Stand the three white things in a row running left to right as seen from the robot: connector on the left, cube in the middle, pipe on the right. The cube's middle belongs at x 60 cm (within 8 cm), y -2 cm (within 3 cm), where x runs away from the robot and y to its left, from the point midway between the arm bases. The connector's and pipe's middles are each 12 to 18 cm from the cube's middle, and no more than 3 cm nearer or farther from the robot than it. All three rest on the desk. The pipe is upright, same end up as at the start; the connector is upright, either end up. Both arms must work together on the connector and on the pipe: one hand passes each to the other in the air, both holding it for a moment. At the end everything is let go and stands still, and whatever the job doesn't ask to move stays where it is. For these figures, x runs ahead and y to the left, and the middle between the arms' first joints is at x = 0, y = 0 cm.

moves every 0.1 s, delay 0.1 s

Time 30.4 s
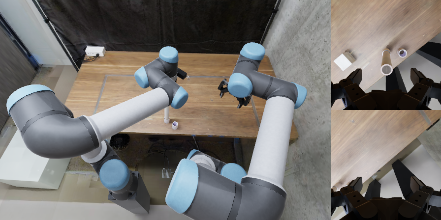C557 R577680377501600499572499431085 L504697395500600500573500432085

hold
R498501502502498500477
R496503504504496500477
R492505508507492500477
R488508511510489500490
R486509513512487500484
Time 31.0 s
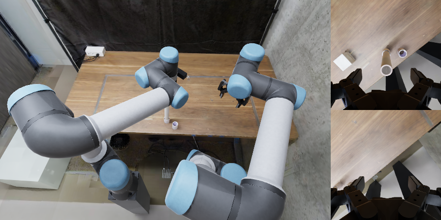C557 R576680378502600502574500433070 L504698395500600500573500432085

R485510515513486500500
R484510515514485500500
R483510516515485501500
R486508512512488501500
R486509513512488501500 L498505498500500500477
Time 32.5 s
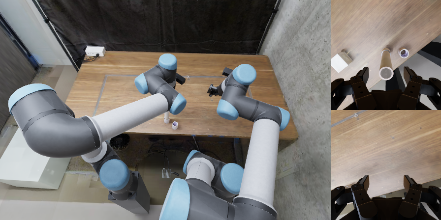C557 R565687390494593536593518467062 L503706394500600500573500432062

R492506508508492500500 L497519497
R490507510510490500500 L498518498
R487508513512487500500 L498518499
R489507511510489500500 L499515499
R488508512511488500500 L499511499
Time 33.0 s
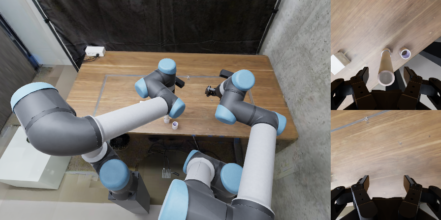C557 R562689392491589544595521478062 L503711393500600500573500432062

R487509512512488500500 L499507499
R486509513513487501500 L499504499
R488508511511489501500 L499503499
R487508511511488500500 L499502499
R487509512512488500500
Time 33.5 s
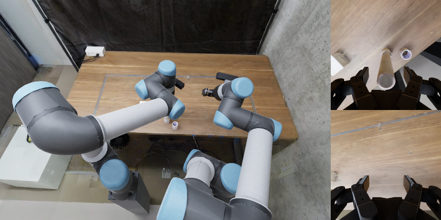C557 R558691396484583553597523493062 L503713393500600500573500432062

R486510514513486500500
R488509511511489500500
R488509512511488500500
R487509512512488500500
R486510514513486501500
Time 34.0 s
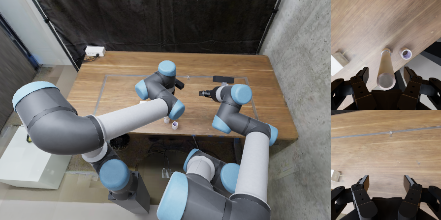C557 R555693400477576560597523508062 L503714393500600500573500432062

R488509511510489501500
R487509512511488501500
R487509512511488500500
R485510513513487500500
R488509511511489500500
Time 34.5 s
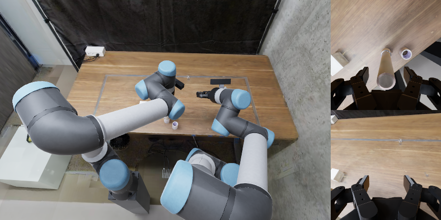C557 R551696404469569566595521523062 L503714393500600500573500432062

R487509511511488500500
R487509512512488500500
R486510513512487500500
R488508510510489501500
R488509510510489501500
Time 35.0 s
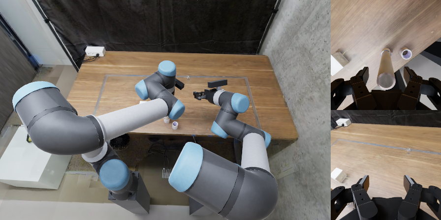C557 R547698408460560569591517537062 L503714393500600500573500432062

R488508510510489501500
R488508510511489500500
R489508510511489500500
R491507508509491500500
R492507507508492500500
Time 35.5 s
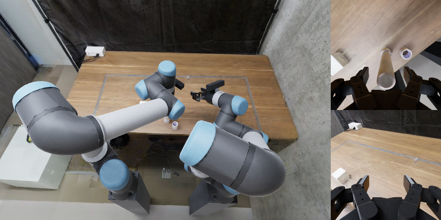C557 R543700411452552570586512549062 L503714393500600500573500432062

R492506507507492500500
R492506507507493500500
R492506506506493500500
R493505506506493500500
R493505505505494501500
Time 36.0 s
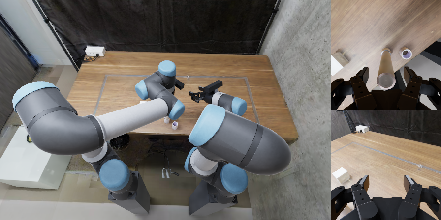C557 R541702414447547570582508557062 L503714393500600500573500432062

R494504505505494501500
R494503505505495500500
R495502504504496500500
R495502503504496500500
R496502503503497500500
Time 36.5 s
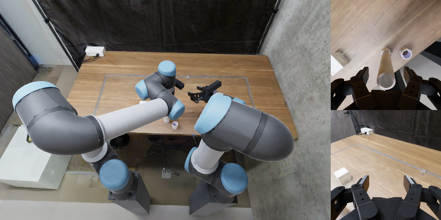C557 R539703415443543569579505562062 L503714393500600500573500432062

R496502503503497500500
R496502503503497500500
R496502503503497500500
R496502503503497500500
R496502503503497500500
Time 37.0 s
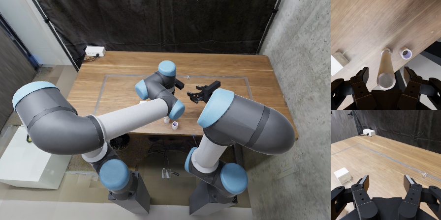C557 R538704416441541569577503564062 L503714393500600500573500432062

R496501503502497500500
R497501503502497500500
R497501502502497500500
R497502502503497500500
R497502502502497500500
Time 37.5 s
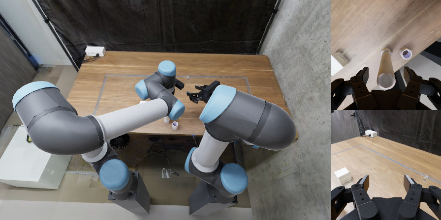C557 R537704417439540568575502566062 L503714393500600500573500432062

R497501502502497500500
R497501502502498500500
R498501502
R498501501
hold
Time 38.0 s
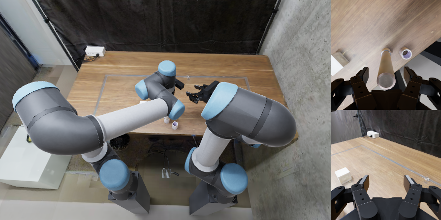C557 R537704417437538568573500568062 L503714393500600500573500432062

hold
hold
hold
hold
L500500500500500500460
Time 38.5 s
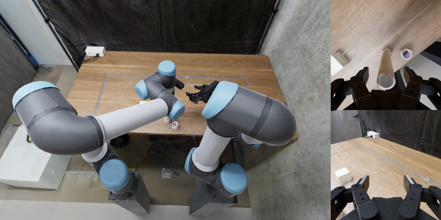C557 R536705417437538568573500568062 L503713393500600500573500432062

L500500500500500500460
L500500500500500500460
hold
L500500500500500500460
L500500500500500500467
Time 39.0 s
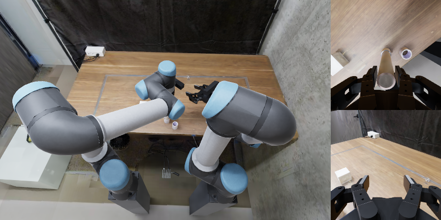C557 R536705417437538568573500568062 L503713393500600500573500432029

L500500500500500500475
L500500500500500500475
L500500500500500500475
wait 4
L500492500
L500485500
L503468503
L506453507
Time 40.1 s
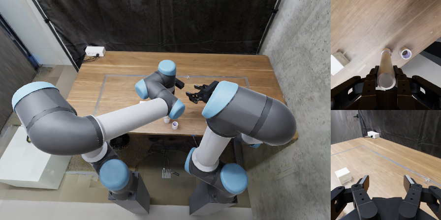C557 R536705417437538568573500568062 L503712393500600500573500432025

L509457511
L511465514
L513476516
L514485517
L514490517
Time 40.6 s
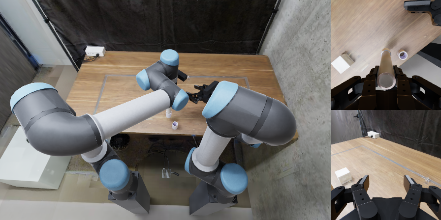C557 R536705417437538568573500568062 L506701396500600500573500432025

L514492518
L513494517
L514496517
L514497517
L514498518
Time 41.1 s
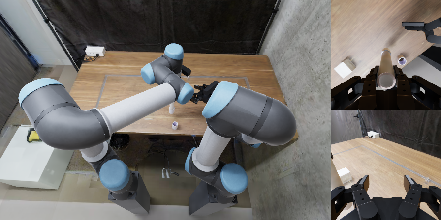C557 R536705417437538568573500568062 L510698401500600501573500432025

L515499519
L515499519
L515500519
L515500519
L514500518
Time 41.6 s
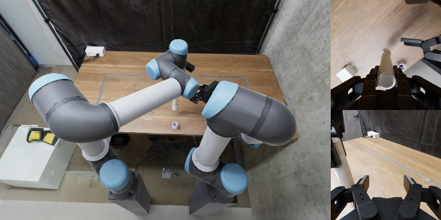C557 R536705417437538568573500568062 L515697407500600501573500432025

L514500518
L514500518
L515500519
L515500519
L514500518
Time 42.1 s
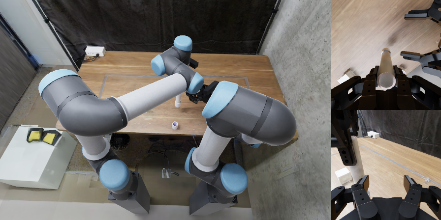C557 R536705417437538568573500568062 L520696412500600501573500432025

L513500517
L512500516
L511501514
L510501513
L508501511
